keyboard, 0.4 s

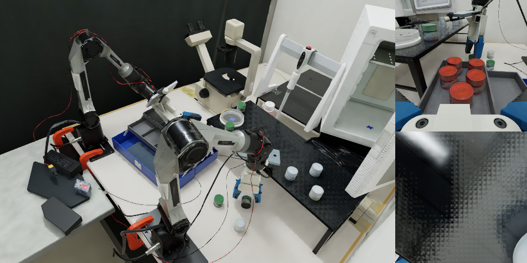R 225 816 578, 8 98 16, 97 -4 -22, 58. L 16 733 811, 76 22 -62, -63 0 -77, 40. Camera 849, 4 67 74, 100 -7 0

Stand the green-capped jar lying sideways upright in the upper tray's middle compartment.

R> f5 L> a1 r27 w7 i2 q1 l3
